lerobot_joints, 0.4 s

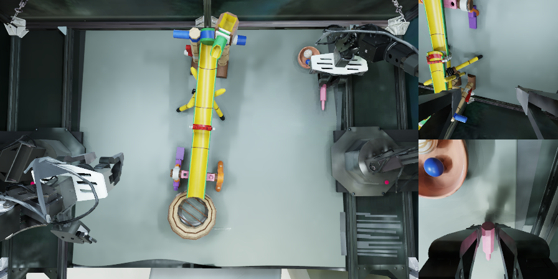R joints -71 7 36 7 60 19, 230 -356 20, -26 1 -96, -5 -100 1, 15. L joints -21 -27 20 25 88 69, 11 207 285, 35 -28 -89, 3 96 -29, 61. Camera 3 -2 854, 7 0 -100, 0 -100 0
{"right_j1.pos": -70.8, "right_j2.pos": 7.4, "right_j3.pos": 36.5, "right_j4.pos": 7.0, "right_j5.pos": 59.9, "right_j6.pos": 19.4, "right_grip.pos": 25, "left_j1.pos": -20.5, "left_j2.pos": -27.0, "left_j3.pos": 19.9, "left_j4.pos": 25.0, "left_j5.pos": 88.2, "left_j6.pos": 68.6, "left_grip.pos": 100}

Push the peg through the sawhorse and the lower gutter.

{"right_j1.pos": -63.3, "right_j2.pos": 3.1, "right_j3.pos": 25.0, "right_j4.pos": 6.5, "right_j5.pos": 66.3, "right_j6.pos": 19.4, "right_grip.pos": 0, "left_j1.pos": -20.5, "left_j2.pos": -27.0, "left_j3.pos": 19.9, "left_j4.pos": 25.0, "left_j5.pos": 88.2, "left_j6.pos": 68.6, "left_grip.pos": 100}
